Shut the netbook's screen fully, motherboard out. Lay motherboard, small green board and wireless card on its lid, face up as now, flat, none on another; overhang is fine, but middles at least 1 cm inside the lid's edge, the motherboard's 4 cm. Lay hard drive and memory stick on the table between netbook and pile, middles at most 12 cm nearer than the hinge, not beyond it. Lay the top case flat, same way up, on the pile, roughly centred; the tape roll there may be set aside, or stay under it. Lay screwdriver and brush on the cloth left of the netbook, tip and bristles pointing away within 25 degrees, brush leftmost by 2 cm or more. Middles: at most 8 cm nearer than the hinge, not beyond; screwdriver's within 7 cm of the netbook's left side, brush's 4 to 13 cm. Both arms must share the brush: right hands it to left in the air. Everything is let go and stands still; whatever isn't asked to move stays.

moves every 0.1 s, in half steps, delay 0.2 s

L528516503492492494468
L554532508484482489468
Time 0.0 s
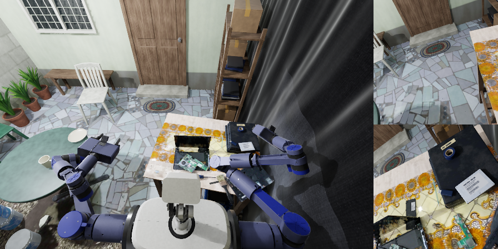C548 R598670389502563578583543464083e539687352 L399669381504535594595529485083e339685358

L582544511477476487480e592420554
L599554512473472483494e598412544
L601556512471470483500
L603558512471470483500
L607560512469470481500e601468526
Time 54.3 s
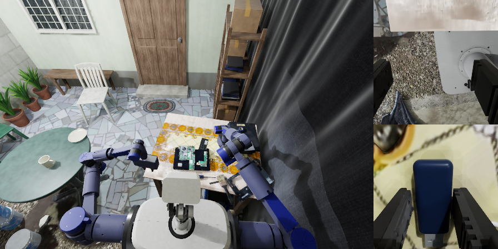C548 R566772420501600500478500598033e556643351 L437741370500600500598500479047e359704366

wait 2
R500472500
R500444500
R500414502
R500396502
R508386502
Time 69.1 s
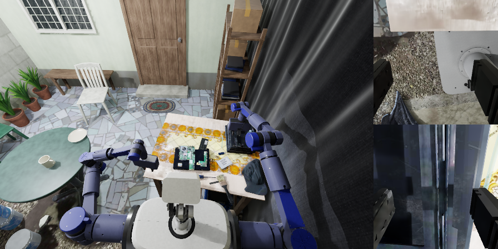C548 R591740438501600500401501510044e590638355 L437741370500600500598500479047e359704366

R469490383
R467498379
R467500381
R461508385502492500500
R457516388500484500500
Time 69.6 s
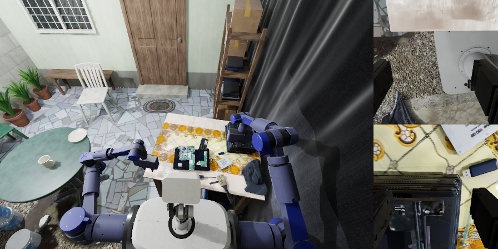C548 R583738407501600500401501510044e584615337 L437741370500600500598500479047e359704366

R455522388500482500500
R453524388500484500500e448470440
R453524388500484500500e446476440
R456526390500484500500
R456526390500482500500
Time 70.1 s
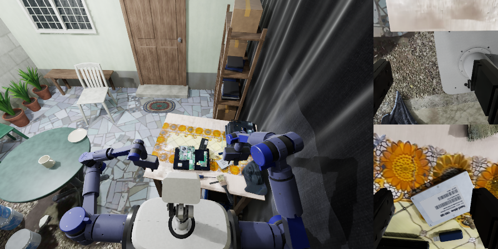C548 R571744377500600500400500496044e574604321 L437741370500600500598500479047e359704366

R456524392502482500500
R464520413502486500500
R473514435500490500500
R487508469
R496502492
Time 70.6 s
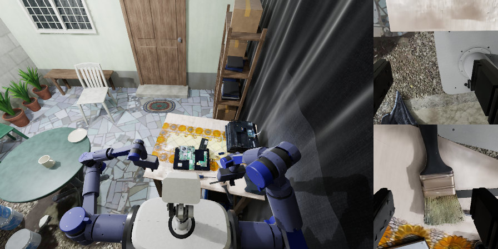C548 R561750352500600500402500482044e565601309 L437741370500600500598500479047e359704366

hold
hold
R499524516500494500522
R497550532500490500522
R496568540500488498511
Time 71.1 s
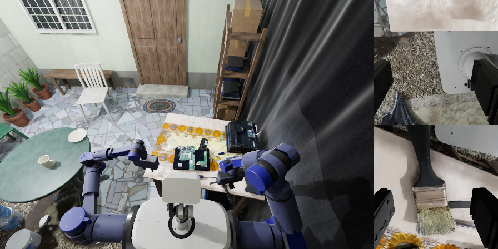C548 R560752352500600500402500480055e564603311 L437741370500600500598500479047e359704366

R496576544500486498500
R499564524498492500500
R500550506
R500536500
R500526498
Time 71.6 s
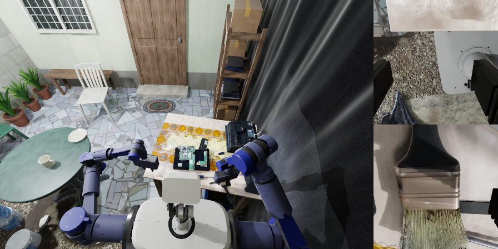C548 R560768360500600500404500473065e560613326 L437741370500600500598500479047e359704366

R502512500
hold
hold
hold
hold
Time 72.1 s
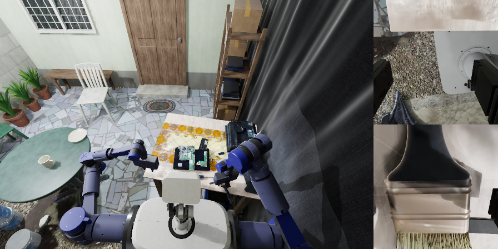C548 R560771360500600500404500472065e559616329 L437741370500600500598500479047e359704366

R500500500500500500460 L500500500500502500509
R500500500500500500460 L500500500500502500509
R500500498500500500460
R498500500500500500460
R500500500500500500460
R500500500500500500460
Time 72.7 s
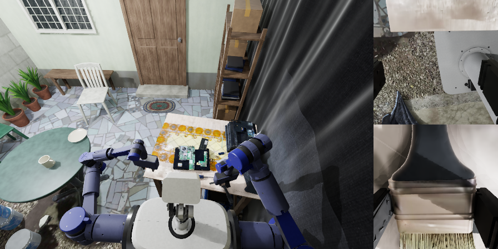C548 R560771360500600500404500472044e559616329 L437741370500600500598500479056e359704366

R500484500
R500468500
R500434502
R500406500
R490396508500506500490
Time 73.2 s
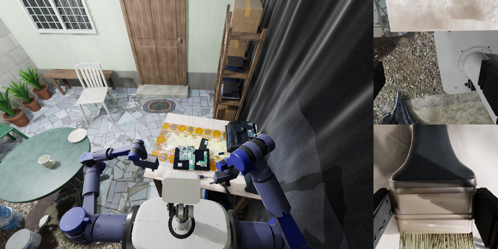C548 R560764360500600500404500472044e561612324 L437741370500600500598500479056e359703367

R481398515500512502490
R467430525496536504490 L526486503504512496500
R457462532490558504490 L554470504510526492500
R449478536488562504490e489514522 L582454505514538487500
R447484538488560506490e491516526 L600446506517546485500
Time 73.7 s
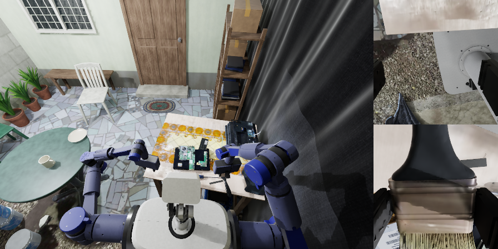C548 R553743365498600496400498498044e564603313 L442739370503600503595498469056e363702368

R447484538488560506490 L608442508519548485500
R447484538488562504490 L608440508519548485500
R447484538490560504490 L606440506517548485500
R447484536490560506490e497516522 L606440506517548483500
R447484536488560506490e503514524 L602442504517546485500
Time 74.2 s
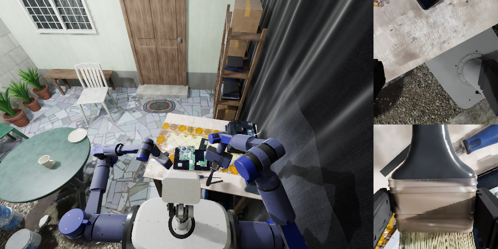C548 R539739375488599490417496555044e560608318 L470724372520597514571495430056e379694374

R445484538488560506490 L602442504517546485500
R449486536490556504490 L582454503514536487500
R453486534490552504490 L562466503510526490500
R473492519494530502490e504506512 L532484503506514496500
R494500504e512498508 L508496500
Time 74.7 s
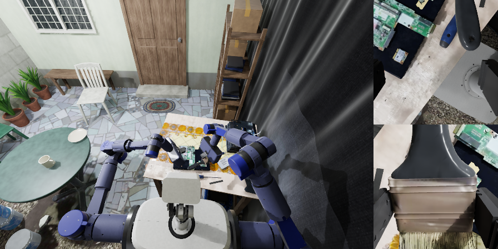C548 R525734385477597491461500592044e558611323 L494710373539591516539500408056e392688376

hold
hold
hold
L512524502
L522546503
L528564507
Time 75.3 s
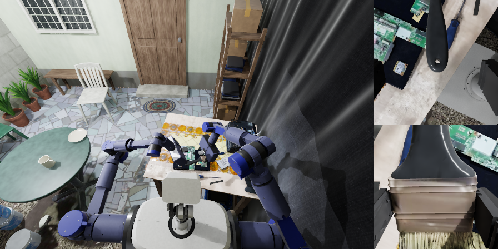C548 R525734386477597491462500593044e558612324 L496711374539591517538501408056e394689376

L530572509
L524558507
L518542505
L512530504
L508522504
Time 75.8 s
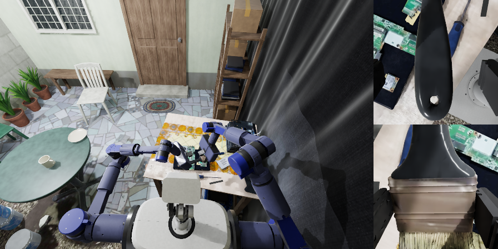C548 R525734386477597491462500593044e558612324 L502726376539591517538500408056e396697375

L504510502
hold
hold
hold
L500500500500500500460
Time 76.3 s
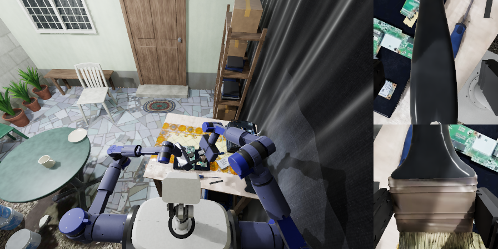C548 R525734386477597491462500593044e558612324 L503729376539591516538500408056e397698375

L500500500500500500460
L500500500500500500460
L500500500500500500474
L500500500500500500476
L500500500500500500476
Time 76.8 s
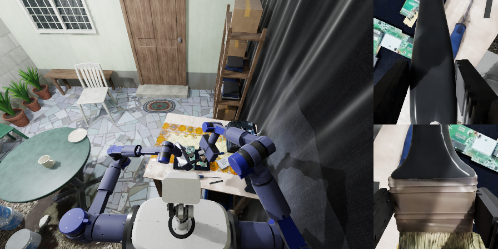C548 R525734386477597491462500593044e558612324 L503729376539591516538500408026e397698375

L500500500500500500476
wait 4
R500500500500500500527
R500500500500500500527
R500500500500500500521
R500500500500500500505
hold
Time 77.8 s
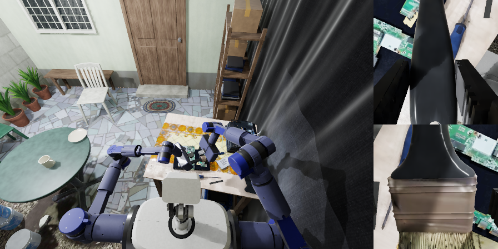C548 R525734386477597491462500593070e558612323 L503729376539591516538500408026e397698375

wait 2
R506472504
R512446506
R538430510504492498500
R563422511506484496500e547466478
R589444512508472492500e553470484 L477510513502486498490
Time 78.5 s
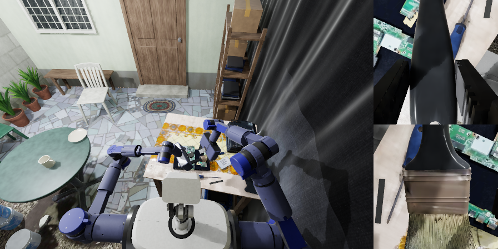C548 R529726386478597490460500592070e561609321 L503729376539591516538500408026e395699374

R606472510512462488500 L453520526506472496490
R612482509511460486500 L426530543510456494490
R612482509511460486500 L408536552512446494490
R610484510512462488500 L398542554512442494490
R610482510512464488500 L396542554512442492490
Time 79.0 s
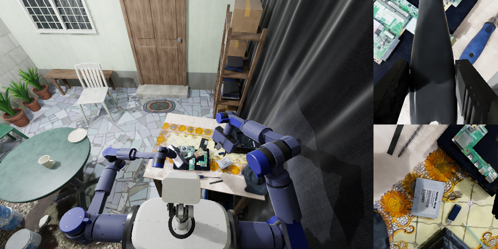C548 R555716389492599494431499572070e572603317 L490734384536587534565503424026e385704373

R588486508510472490500 L396542554512442492490
R564490505506478492500 L396542554512440494490
R532494503502488496500 L398544552512440494490
R508498500 L400544552512442492490
L422566539508456494490
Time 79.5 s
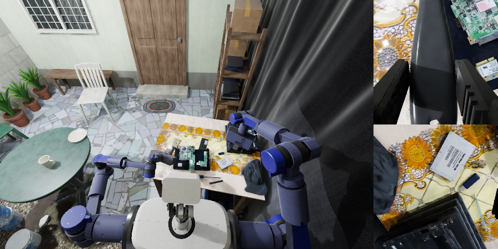C548 R576713391501600500416501554070e580599314 L462745399516580558596502471026e370715366

L441588528506470498490
L471592513502484500490e481554465
L490584502e489548468
L498558498
L500534498
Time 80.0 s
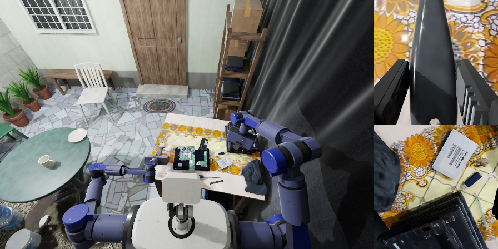C548 R576713391501600500416501554070e580599314 L450767405503577564600500495026e363726359

L500522500
L500518500
L500512500
hold
hold
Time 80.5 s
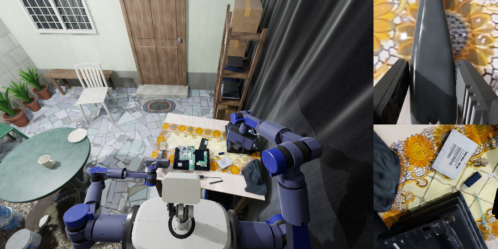C548 R576713391501600500416501554070e580599314 L450771405503577564600500495026e362730357

hold
L498500500500500500514
L498500500500500500514
L500500500500500500510
hold
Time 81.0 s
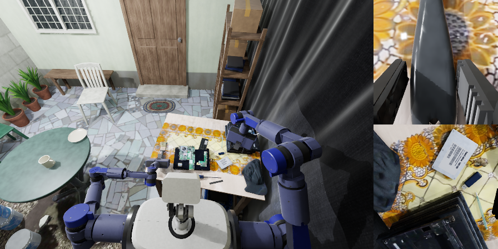C548 R576713391501600500416501554070e580599314 L450771405503577564600500495039e362730357

hold
hold
L499478482
L498454462
L510428452
L522410447
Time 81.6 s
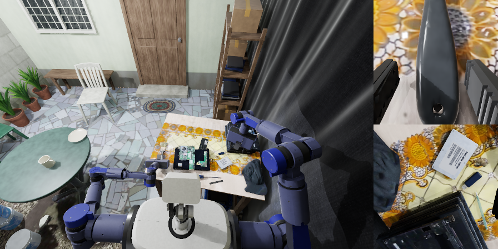C548 R576713391501600500416501554070e580599314 L449767401502577564600500496039e365729358

L546414454500508500500
L566422461500514500500
L581454467496534504500
L591484470494552508500
L593500474492558506500
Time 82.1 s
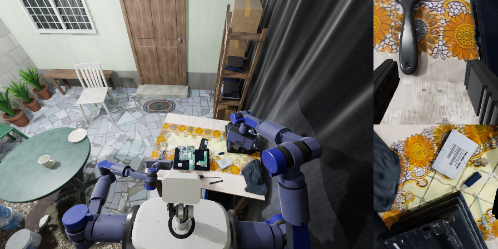C548 R576713391501600500416501554070e580599314 L463748389511578562598501482039e377723365

L597504474492558506500
L597506474492556508500
L597506474492558508500
L597504474492558506500
L597504474492558506500
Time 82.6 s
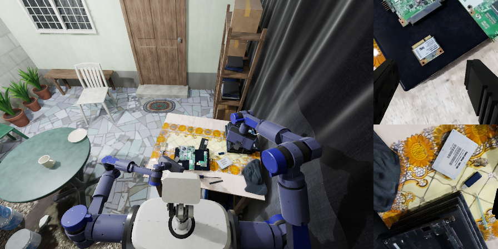C548 R576713391501600500416501554070e580599314 L488749382533584544574506433039e385716369

L597506472492558506500
L597506472490556506500
L597504472490556508500
L597504472492558508500
L581504475494546506500
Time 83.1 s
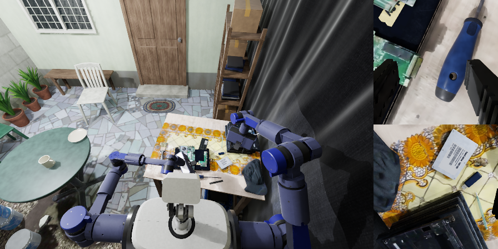C548 R576713391501600500416501554070e580599314 L514752375543589515526503404039e398710371

L565502479494536504500
L534500489496520502500
L510498496
hold
hold
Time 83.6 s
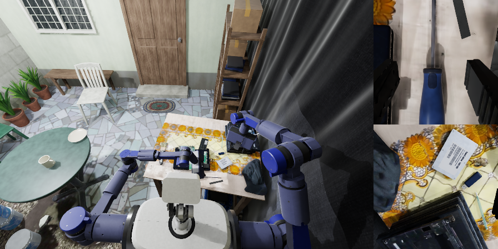C548 R576713391501600500416501554070e580599314 L527752371542591500499500400039e412706371

L510526500500502500484
L520550501500502500484
L526564499500502500491
L532572497
L526558497
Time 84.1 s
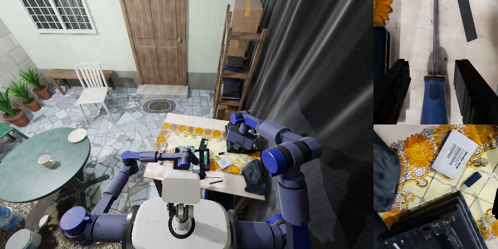C548 R576713391501600500416501554070e580599314 L531760372542591500498500400025e414709370

L518538497
L512526498
L508516500
L504510500
hold
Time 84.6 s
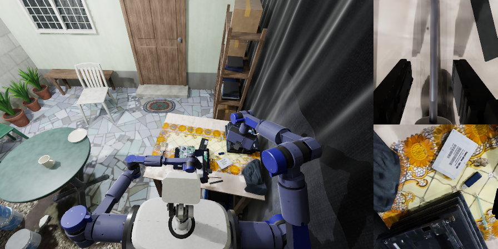C548 R576713391501600500416501554070e580599314 L535771371542591499498500400023e418714367

hold
hold
L502500500500502500477
L500500500500502500477
L500500500500500500490
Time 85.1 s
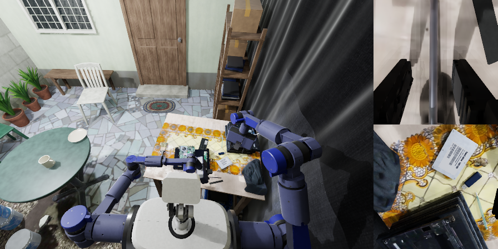C548 R576713391501600500416501554070e580599314 L535771372542591499497500400011e418714367

hold
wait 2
L500486500
L500472500
L500444500
L500418500
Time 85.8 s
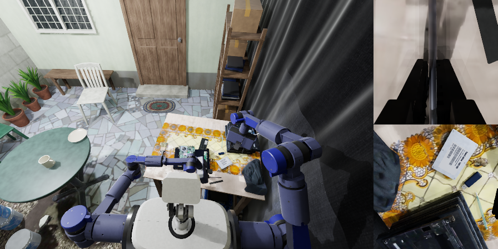C548 R576713391501600500416501554070e580599314 L535769372542591499497500400005e418712368

L486408513500494500497
L471406525500486500497
L444442546500464500497
L420478563502446500497
L407498572502444500497
